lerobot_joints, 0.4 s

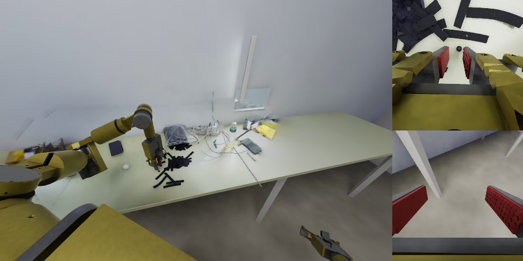R joints -100 91 -104 92 -23 -37 -156, 568 -426 -208, 74 -2 -67, 0 -100 4, 83. L joints -132 -53 135 -113 -57 111 37, 435 432 40, 1 0 -100, -100 2 -1, 22. Torso joints 93. Base. Head 24 34. Camera 52 22 636, 76 34 -56, 41 -91 0
{"right_j1.pos": -100.3, "right_j2.pos": 90.9, "right_j3.pos": -104.2, "right_j4.pos": 92.2, "right_j5.pos": -23.1, "right_j6.pos": -37.4, "right_j7.pos": -156.0, "right_grip.pos": 100, "left_j1.pos": -131.6, "left_j2.pos": -53.0, "left_j3.pos": 135.3, "left_j4.pos": -112.5, "left_j5.pos": -57.4, "left_j6.pos": 110.9, "left_j7.pos": 37.4, "left_grip.pos": 27, "t1.pos": 93.5, "forward.pos": 0.0, "left.pos": 0.0, "turn_left.pos": 0.0, "pan.pos": 24.0, "tilt.pos": 34.1}

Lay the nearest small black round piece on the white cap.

{"right_j1.pos": -100.3, "right_j2.pos": 90.9, "right_j3.pos": -104.2, "right_j4.pos": 92.2, "right_j5.pos": -23.1, "right_j6.pos": -37.4, "right_j7.pos": -156.0, "right_grip.pos": 100, "left_j1.pos": -130.5, "left_j2.pos": -52.3, "left_j3.pos": 137.6, "left_j4.pos": -112.8, "left_j5.pos": -56.5, "left_j6.pos": 108.5, "left_j7.pos": 38.1, "left_grip.pos": 27, "t1.pos": 93.5, "forward.pos": 0.0, "left.pos": 0.0, "turn_left.pos": 0.0, "pan.pos": 23.9, "tilt.pos": 34.0}
